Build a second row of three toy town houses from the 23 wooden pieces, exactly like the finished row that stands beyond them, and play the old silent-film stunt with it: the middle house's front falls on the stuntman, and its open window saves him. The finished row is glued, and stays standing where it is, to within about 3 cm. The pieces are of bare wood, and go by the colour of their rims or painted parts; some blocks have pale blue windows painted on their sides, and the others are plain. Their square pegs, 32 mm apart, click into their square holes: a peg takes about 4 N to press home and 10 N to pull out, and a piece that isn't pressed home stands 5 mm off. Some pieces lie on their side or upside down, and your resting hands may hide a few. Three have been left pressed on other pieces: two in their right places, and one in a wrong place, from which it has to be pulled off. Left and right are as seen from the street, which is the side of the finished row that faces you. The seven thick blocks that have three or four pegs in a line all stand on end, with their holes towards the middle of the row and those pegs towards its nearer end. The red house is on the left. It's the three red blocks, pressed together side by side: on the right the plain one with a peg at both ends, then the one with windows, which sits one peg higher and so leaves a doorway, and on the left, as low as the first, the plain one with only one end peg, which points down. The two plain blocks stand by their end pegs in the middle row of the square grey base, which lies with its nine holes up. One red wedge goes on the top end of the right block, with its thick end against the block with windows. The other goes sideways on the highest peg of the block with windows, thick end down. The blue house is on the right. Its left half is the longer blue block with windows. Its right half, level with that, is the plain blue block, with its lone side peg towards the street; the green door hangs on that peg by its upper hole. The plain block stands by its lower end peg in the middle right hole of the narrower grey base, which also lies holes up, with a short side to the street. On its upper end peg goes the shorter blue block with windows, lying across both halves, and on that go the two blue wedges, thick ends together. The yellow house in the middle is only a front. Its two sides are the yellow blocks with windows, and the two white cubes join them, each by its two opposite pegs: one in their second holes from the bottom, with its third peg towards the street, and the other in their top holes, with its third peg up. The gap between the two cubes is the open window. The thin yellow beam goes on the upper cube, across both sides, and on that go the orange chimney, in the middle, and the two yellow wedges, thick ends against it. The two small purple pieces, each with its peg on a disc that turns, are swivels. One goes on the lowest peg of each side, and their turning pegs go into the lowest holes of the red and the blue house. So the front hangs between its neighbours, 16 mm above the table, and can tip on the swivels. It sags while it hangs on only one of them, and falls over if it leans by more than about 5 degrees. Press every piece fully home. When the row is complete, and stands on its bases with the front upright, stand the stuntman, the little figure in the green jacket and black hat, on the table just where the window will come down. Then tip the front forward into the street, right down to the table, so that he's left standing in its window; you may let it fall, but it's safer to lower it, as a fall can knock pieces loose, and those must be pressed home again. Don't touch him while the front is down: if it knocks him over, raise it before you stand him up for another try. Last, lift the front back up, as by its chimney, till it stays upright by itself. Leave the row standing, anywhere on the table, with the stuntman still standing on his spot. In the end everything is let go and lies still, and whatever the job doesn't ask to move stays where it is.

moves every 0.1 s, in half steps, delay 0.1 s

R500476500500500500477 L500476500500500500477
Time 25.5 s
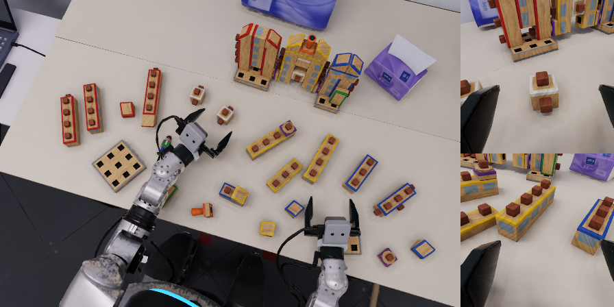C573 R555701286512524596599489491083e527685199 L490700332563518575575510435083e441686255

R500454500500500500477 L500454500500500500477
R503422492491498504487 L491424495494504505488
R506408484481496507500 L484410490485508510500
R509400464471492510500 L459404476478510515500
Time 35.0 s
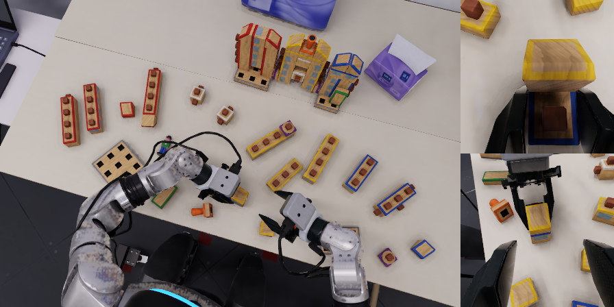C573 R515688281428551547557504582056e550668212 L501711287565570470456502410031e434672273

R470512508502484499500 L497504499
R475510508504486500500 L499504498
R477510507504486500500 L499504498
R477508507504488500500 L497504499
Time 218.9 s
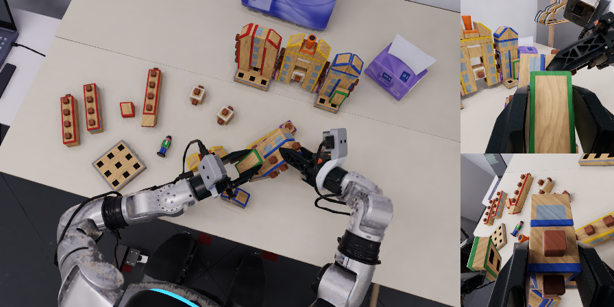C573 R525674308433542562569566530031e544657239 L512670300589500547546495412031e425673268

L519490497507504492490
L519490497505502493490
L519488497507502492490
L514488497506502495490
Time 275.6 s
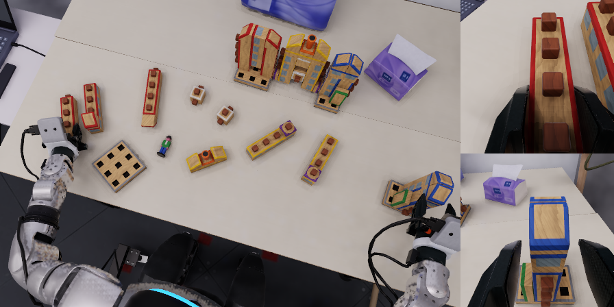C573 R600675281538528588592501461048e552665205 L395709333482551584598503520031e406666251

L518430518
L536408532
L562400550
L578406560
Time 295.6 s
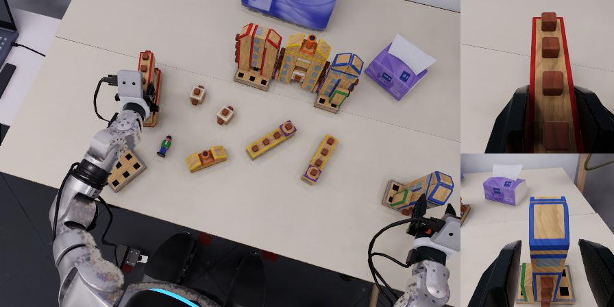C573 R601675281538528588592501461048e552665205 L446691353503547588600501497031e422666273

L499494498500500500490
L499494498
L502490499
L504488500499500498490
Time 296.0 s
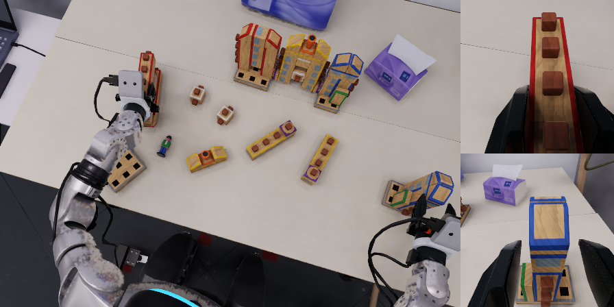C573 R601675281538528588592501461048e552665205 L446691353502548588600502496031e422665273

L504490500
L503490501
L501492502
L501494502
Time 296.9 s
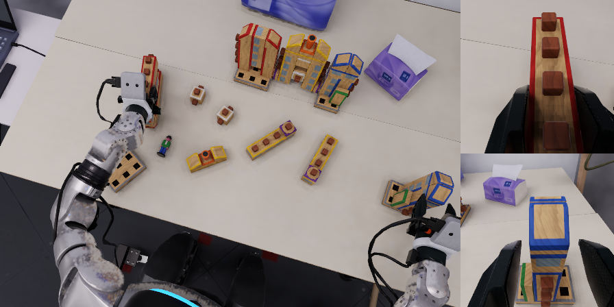C573 R601675281538528588592501461048e552665205 L447693352503550587600501496031e423666273

L496500502
L496500502
L496500502
L496500502
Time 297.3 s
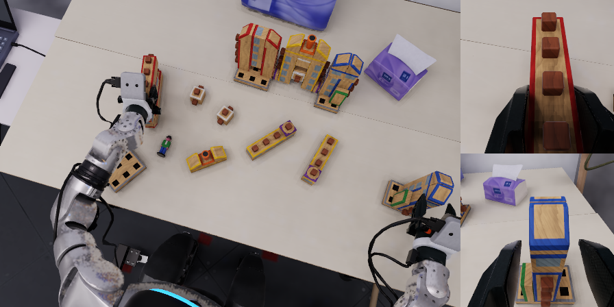C573 R601675281538528588592501461048e552665205 L447693352504549587600501495031e422666273

L496500502
L496500502
L496500502
L496500502
L496500502
L496508497498498501490
L497514495496500502490
L496522493495500503490
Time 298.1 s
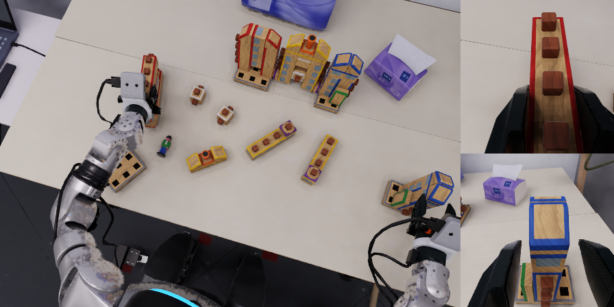C573 R601675281538528588592501461048e552665205 L447693352504549587600501495031e422666273

L497528488493500504490
L496534487490500503490
L498540483488500503490
L497546481487500504490
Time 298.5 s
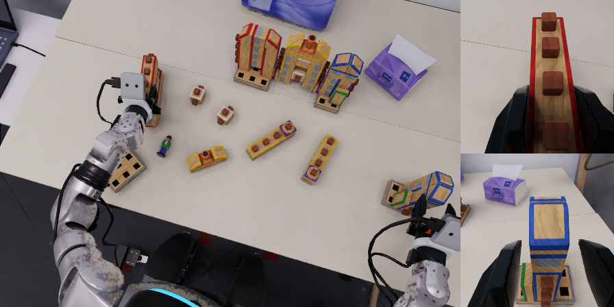C573 R601675281538528588592501461048e552665205 L447693352504548587600500496031e423666272

L497544481487500504490
L498550479484502503490
L497556475482502504490
L496562473480502505490
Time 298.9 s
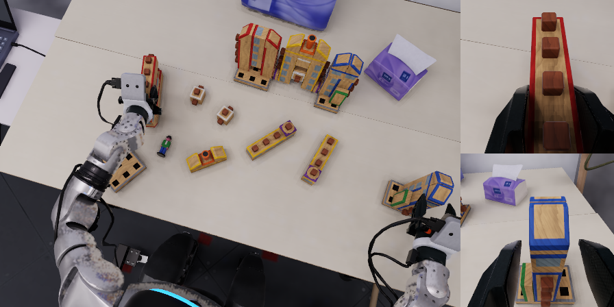C573 R601675281538528588592501461048e552665205 L447693352503548587600500496031e423667272

L497566470478502506490
L497566470479502508490
L495572467477502507490
L496576464475502508490
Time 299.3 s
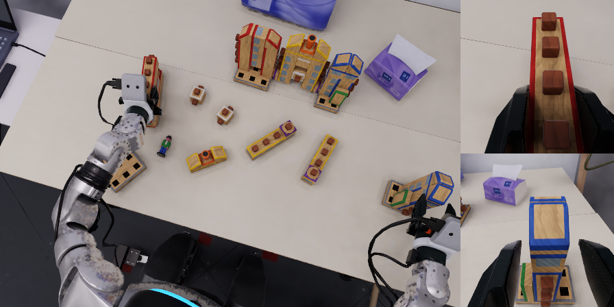C573 R601675281538528588592501461048e552665205 L447694352503548587600500496031e423667272

L495582462473502509490
L500500500500500500490
L500500500
L499512494
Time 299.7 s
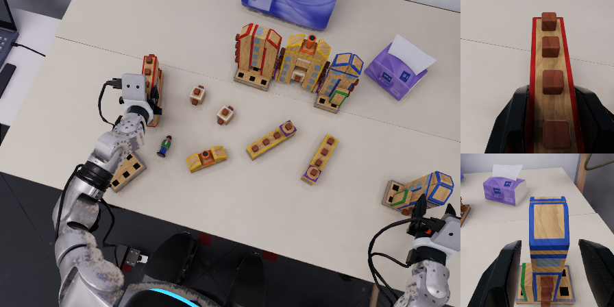C573 R601675281538528588592501461048e552665205 L447694353503548588600500496031e423667272

L499514494
L499514494496500500519
L499516494494500501519
L499512494496500502515
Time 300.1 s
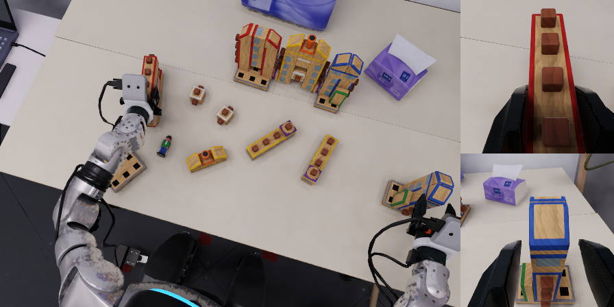C573 R601675281538528588592501461048e552665205 L447696352504550586600501495040e423667272

L497490504
L498490505
L500490504
L499492503
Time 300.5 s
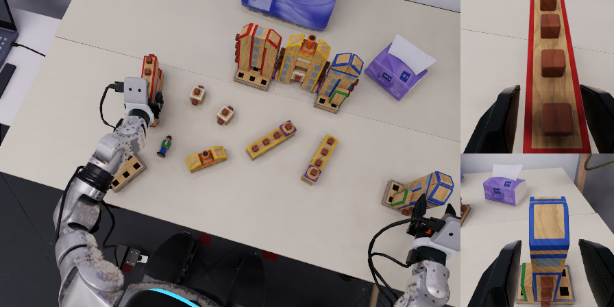C573 R601675281538528588592501461048e552665205 L447697351504552586600501495049e423667272

L499484494
L499476485
L499464467
L502454454
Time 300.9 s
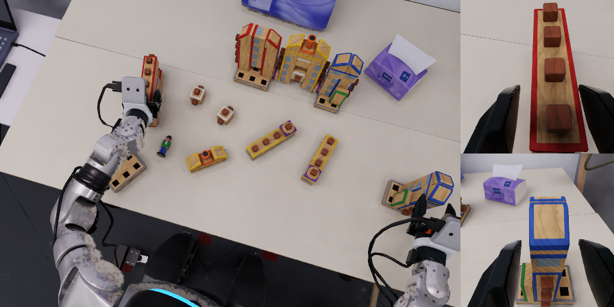C573 R601675281538528588592501461048e552665205 L446694350502550587600502496049e422667271

L506466466
L507484483
L502498495
L500504496
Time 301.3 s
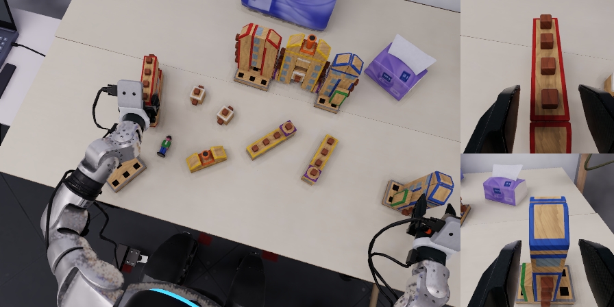C573 R601675281538528588592501461048e552665205 L447689345503550587600502495049e418666269

L499504498
L499504498
L499504498
hold
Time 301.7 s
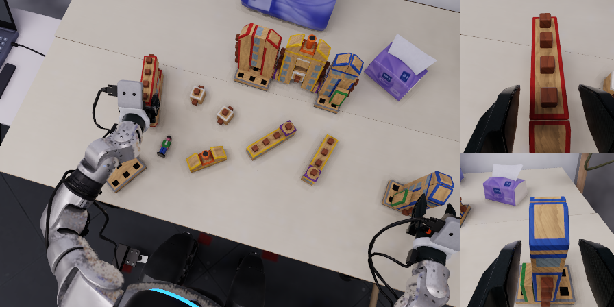C573 R601675281538528588592501461048e552665205 L447689345503550587600501495049e418666269

hold
L501492497502510504500
L504480494504520509500
L513480489505532515500
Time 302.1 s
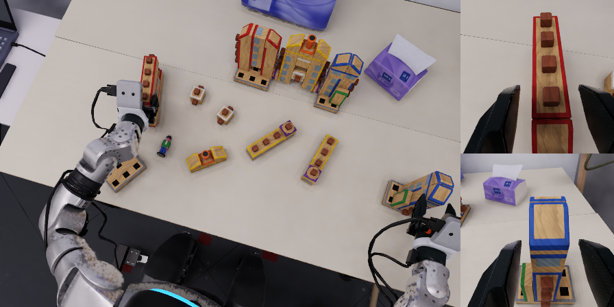C573 R601675281538528588592501461048e552665205 L446688345505550586600503493049e417665269

L522488489506538517500
L522496491506540522500
L522500491505542524500
L522500491505540524500
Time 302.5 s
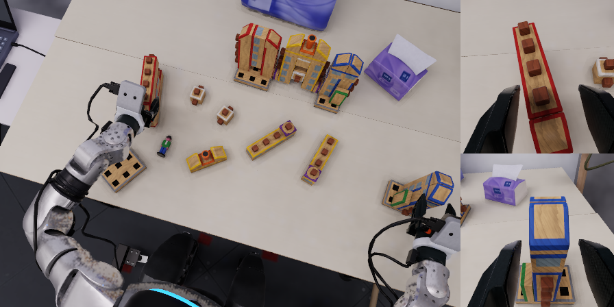C573 R601675281538528588592501461048e552665205 L449686343519549585595513471049e413661268

L522500491505540524500
L523498493507540523500
L524496495507540523500
L522496496507540523507
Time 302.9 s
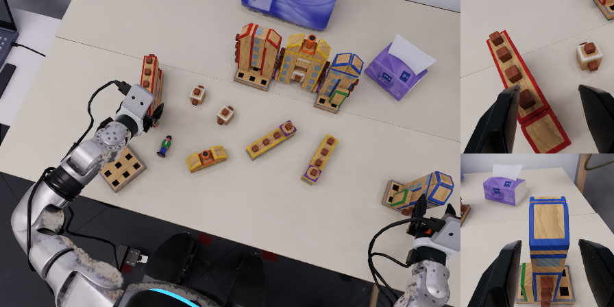C573 R601675281538528588592501461048e552665205 L453687341533552579582526449049e411656268

L519498497506538526507
L519500497506538526500
L519500497506538526500
L516500497506538526500
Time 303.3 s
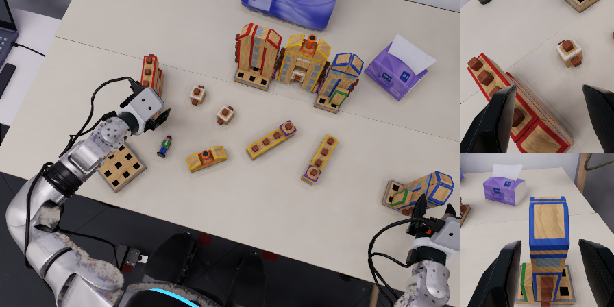C573 R601675281538528588592501461048e552665205 L458686340544555570563537431055e411652270

L516500497506538526500
L516500497507538528500
L514502497507538528500
L512502497507536528500
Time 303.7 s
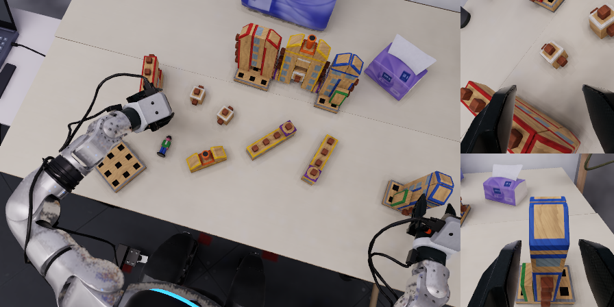C573 R601675281538528588592501461048e552665205 L462686338552561560538546420055e413650272

L512502497507536528500
L510500493507536528500
L510500493507536528500
L504500489507536528500
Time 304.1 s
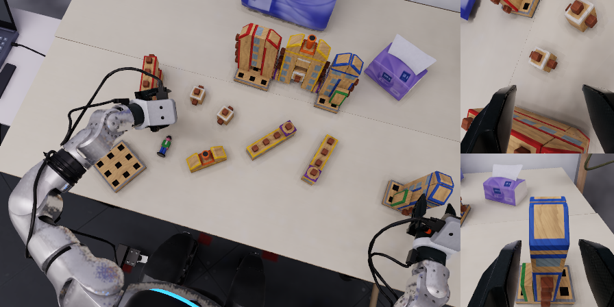C573 R601675281538528588592501461048e552665205 L465686336555567549512552416055e414648274

L496498491507536528500
L488500490507538528500
L481498494507538528500
L478498495508536530500
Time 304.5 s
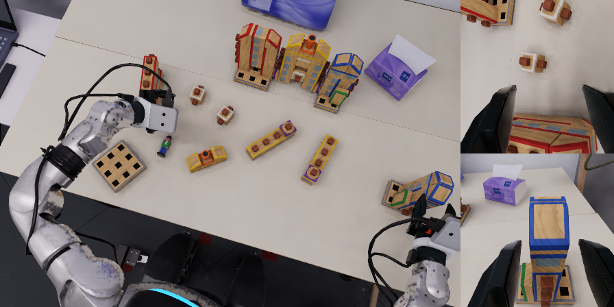C573 R601675281538528588592501461048e552665205 L464686334554575539484554418055e415646275

L474498497508536530500
L472498498508536530500
L470498499508536530500
L472500498507536528500
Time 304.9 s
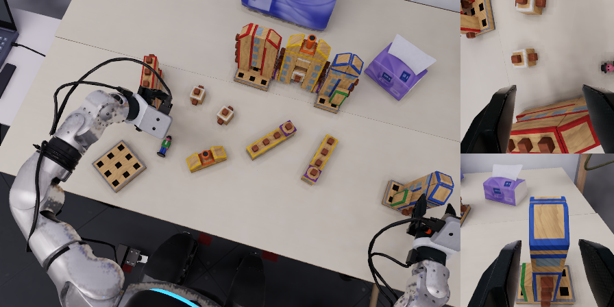C573 R601675281538528588592501461048e552665205 L460686333549582530457553427055e417644277

L473502495507536528500
L473502495507536528500
L474500497506536530500
L474500497506534530500
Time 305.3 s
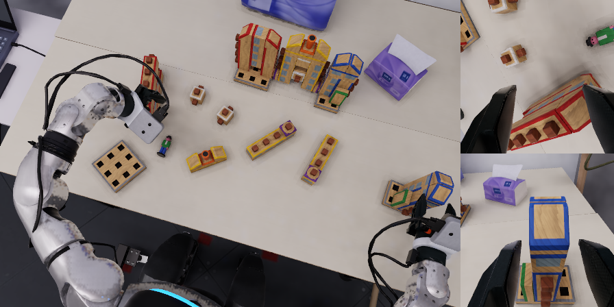C573 R601675281538528588592501461048e552665205 L456685332541588524434546441055e419643278

L471502496506534530500
L471504496506534530500
L474504497508536530500
L471504496509534531500
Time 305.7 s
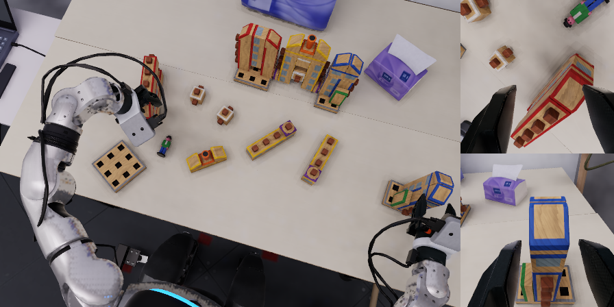C573 R601675281538528588592501461048e552665205 L452685332529593520416535460055e422642281

L473504495507534532500
L477504498506534530500
L477504498506534530500
L474506497507534532500
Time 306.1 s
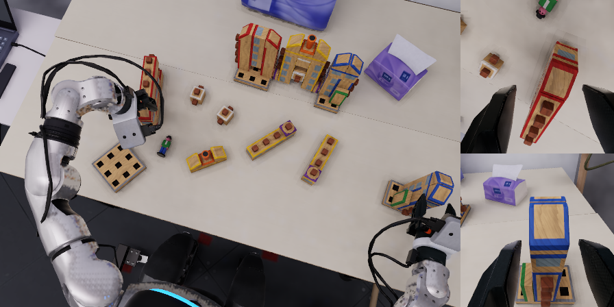C573 R601675281538528588592501461048e552665205 L448685331517596520404521480055e424640282

L477508498509534531500
L485512501508528525500
L492514502505522520500
L497514504503516516500
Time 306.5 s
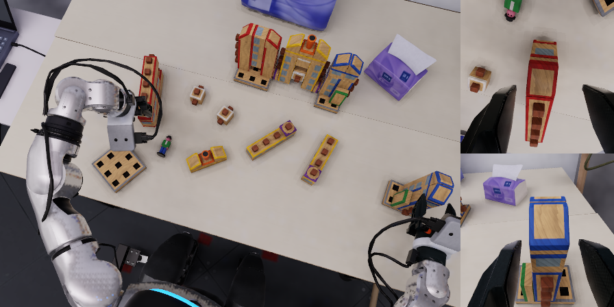C573 R601675281538528588592501461048e552665205 L444687331505597522400506499055e425639283

L499512503503512512500
L499506503503506505500
hold
hold
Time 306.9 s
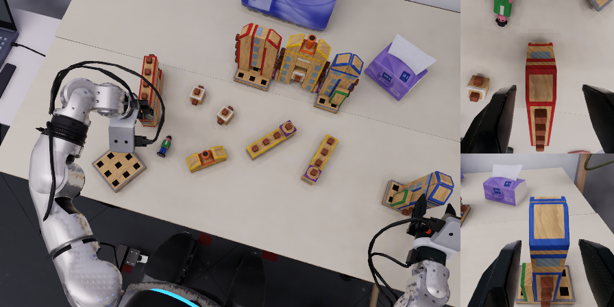C573 R601675281538528588592501461048e552665205 L444688331502597523400501505055e426639283

hold
L500520504
L504540507
L507558510501500502500
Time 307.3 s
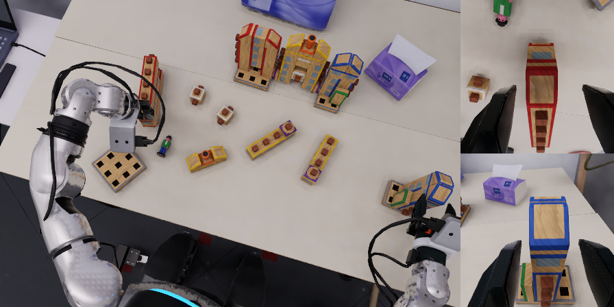C573 R601675281538528588592501461048e552665205 L444690331502597523400501506055e426640283

L509564513
L503560514
L495552513
L492540511
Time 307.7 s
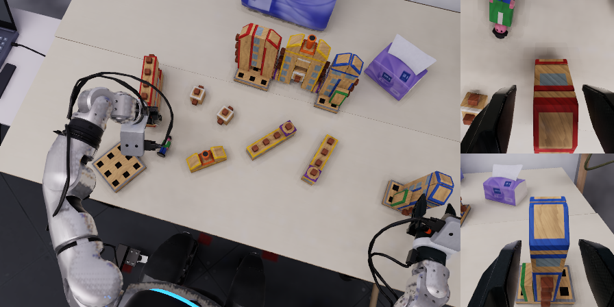C573 R601675281538528588592501461048e552665205 L447701333503597523400502506055e429645284

L492534506
L493520504501500502460
L495510503501500502460
L496504502501500502460
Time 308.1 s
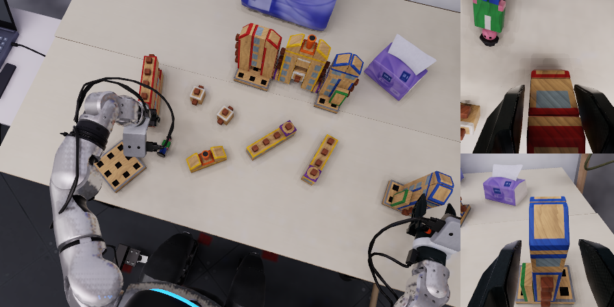C573 R601675281538528588592501461048e552665205 L446706334503597524400501506036e431647285

L496502500501500502469
L497502499501500502469
L496502500501500502469
L496494502
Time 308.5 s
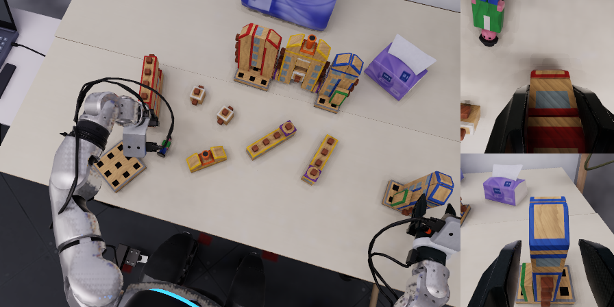C573 R601675281538528588592501461048e552665205 L446706334503597524400501507032e431646284

L496486500
L497472499
L503460501
L513440505502502495490
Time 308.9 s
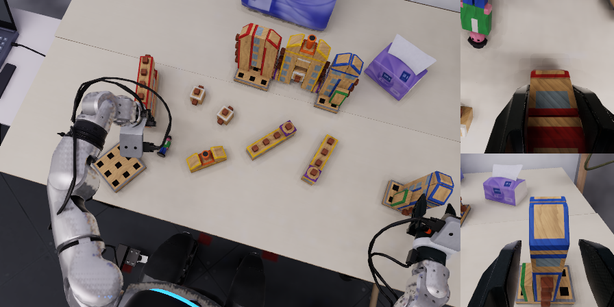C573 R601675281538528588592501461048e552665205 L444704333499597523400498505032e430645284

L514426506502502495490
L511420504
L512422501
L506448499
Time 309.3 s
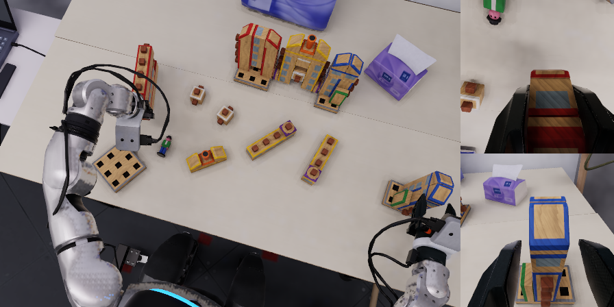C573 R601675281538528588592501461048e552665205 L445693334500597524400498506031e430641285

L509472500
L507488501
L510488502
L511488504
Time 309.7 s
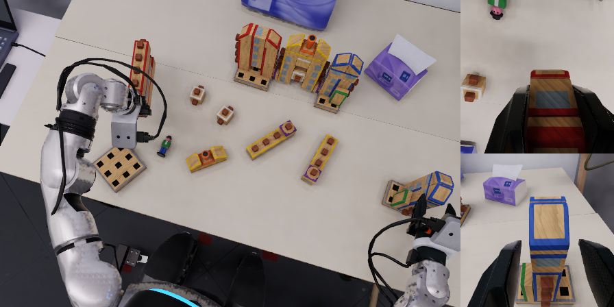C573 R601675281538528588592501461048e552665205 L444690334500597523400499506031e430639285

L512488503
L510490502
L507494501
L503496501
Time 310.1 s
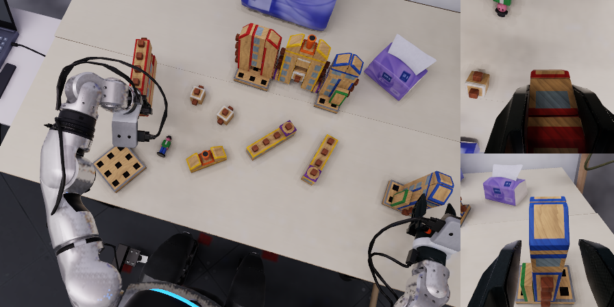C573 R601675281538528588592501461048e552665205 L445689334502597524400500506031e430639285

hold
hold
hold
L503500501501500497490e500502500
L514502502501498493490e500504500
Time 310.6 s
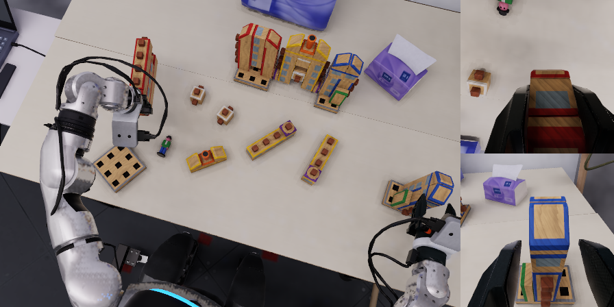C573 R601675281538528588592501461048e552665205 L446688334502597524400501506031e430639285

L529504504501496484490e497510499
L545506505503494474490e495516498
L563504505505494464490e492522497
L577496507505490455490e491526495
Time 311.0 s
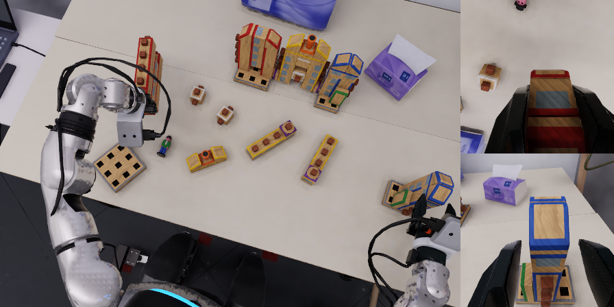C573 R601675281538528588592501461048e552665205 L451689335511596526401510504031e430640285

L583486511505486446490e490528494
L586474511503480438490e489532492
L586462511501476433490e486536489
L580448512497470426490e482538486
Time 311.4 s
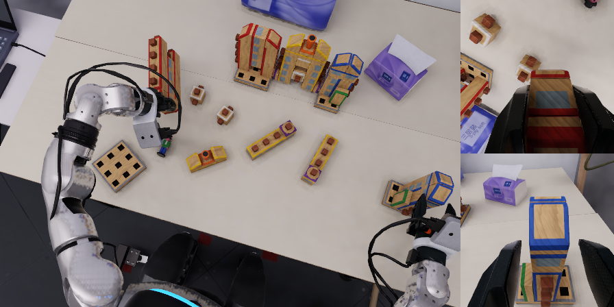C573 R601675281538528588592501461048e552665205 L463688336536589530408539495031e427646283

L564436513493464423490e480538481
L544426516490458420490e475540477
L524418517486454418490e474540475
L501414520481452416490e472540469
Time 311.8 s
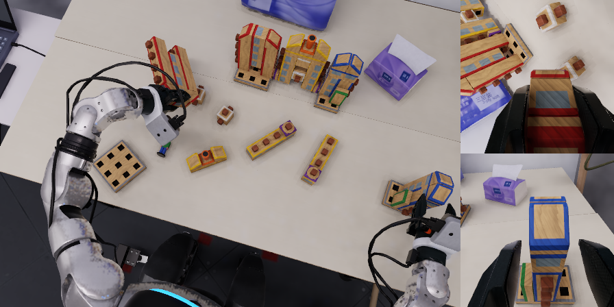C573 R601675281538528588592501461048e552665205 L472681338562569537436572472031e424653280

L477414518477450416490e470538466
L458416514473450417490e468536462
L436422507470450421490e466532459
L424428499468454425490e466528454
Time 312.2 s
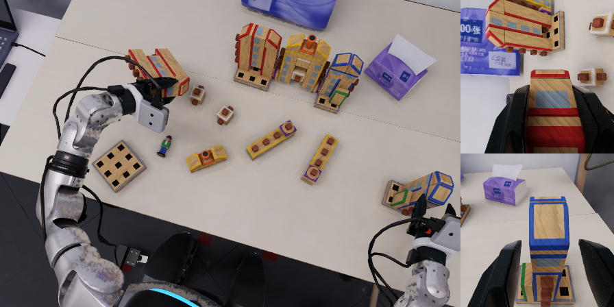C573 R601675281538528588592501461048e552665205 L467671340573545551487583445031e418660273

L415436490468456429490e467524451
L413444480467460434490e468520449
L412452470467466438490e467516447
L416456461468472444490e469512446
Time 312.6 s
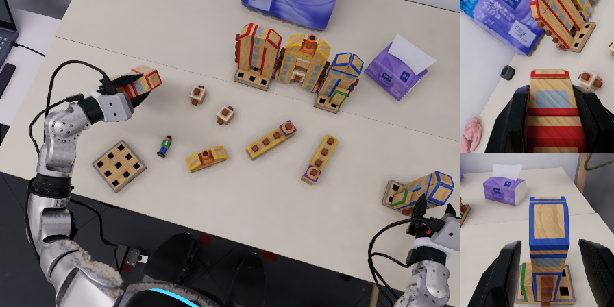C573 R601675281538528588592501461048e552665205 L452664338572529563535563431031e412664264

L424460450471476450490e471506445
L434464443472480456490e470502443
L445468438473484464490e473498444
L455470435476490469490e477494449
